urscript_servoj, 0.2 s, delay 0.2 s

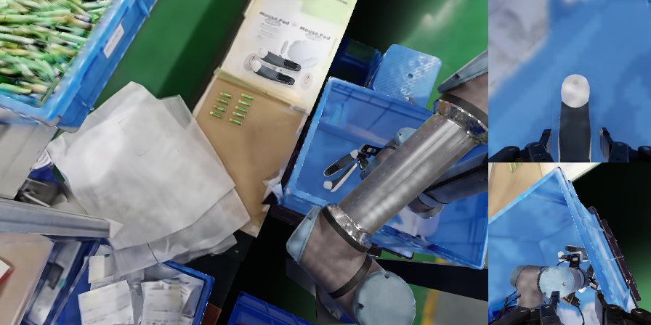R joints 86 -75 99 -97 -70 130, 502 -49 245, -27 35 -90, 64 -63 -44, 42. L joints 44 -27 123 -183 -97 -66, 365 12 -204, -12 -4 -99, -36 93 0, 57. Camera 103 494 903, 27 1 -96, 1 -100 -1
servoj([1.5021, -1.3097, 1.7328, -1.6954, -1.2258, 2.2620]) # right
rq_move(131) # right
servoj([0.7718, -0.4715, 2.1542, -3.1932, -1.6911, -1.1492]) # left
rq_move(89) # left

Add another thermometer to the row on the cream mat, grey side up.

rq_move(132) # right
servoj([0.7677, -0.4410, 2.1394, -3.2092, -1.6911, -1.1524]) # left
